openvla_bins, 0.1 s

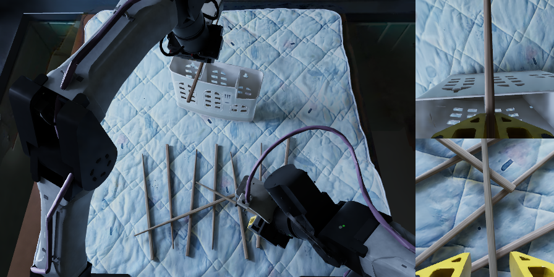R 106 154 656, -38 12 92, 51 -80 32, 28. L -9 -172 666, 18 13 98, 96 21 -20, 5. Camera 698, -2 -44 -90

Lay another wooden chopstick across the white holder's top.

128 131 133 122 134 126 77 128 129 130 127 128 128 8
